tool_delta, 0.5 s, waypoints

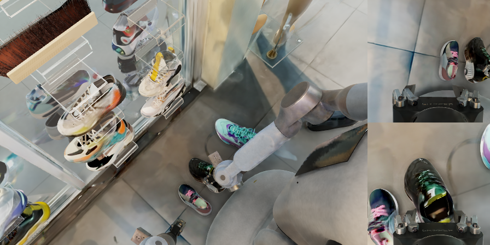R 136 1247 304, -7 98 21, 87 -5 50, 71. L -19 1087 60, 22 94 26, 46 -33 82, 75. Camera 1355, 0 91 42, 100 0 0

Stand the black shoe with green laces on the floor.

R474501514500500500460 L500500500500500500501
